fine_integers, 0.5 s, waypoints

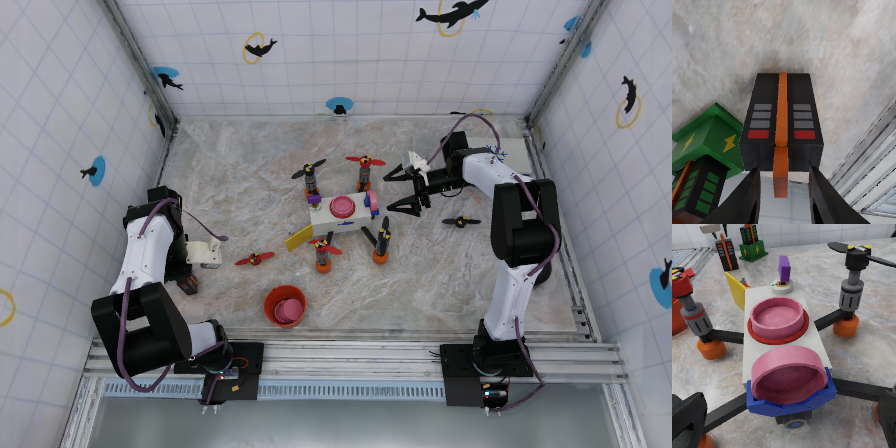R 372 -96 143, -6 94 -32, 100 3 -8, 90. L 176 406 100, -6 24 -97, -96 -28 -1, 25. Camera -172 14 950, 49 2 -87, 1 -100 -2
37230,-9626,14311,-14461,-14106,-9468,8968,17584,40570,10049,-23780,17801,2907,2533

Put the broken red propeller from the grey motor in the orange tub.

34023,-6212,19266,-16636,-13259,-12128,7692,17895,38668,14941,-23681,18181,2758,2636
